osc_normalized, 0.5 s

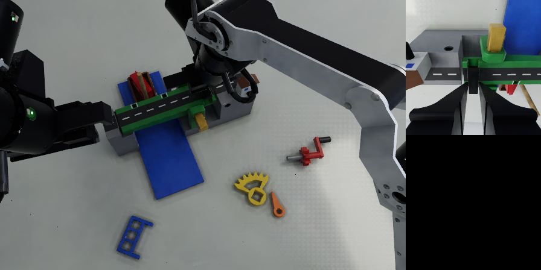R 449 -78 121, 31 7 -95, -17 99 1, 16. L 315 124 247, 21 -25 -95, 9 97 -23, 37. Camera 109 2 636, 41 -9 -91, -22 -98 0

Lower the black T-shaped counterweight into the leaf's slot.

[-0.002, -0.004, -0.019, 0.003, -0.017, 0.001, 1.00, 0.000, 0.000, 0.000, 0.000, 0.000, 0.000, 0.14]
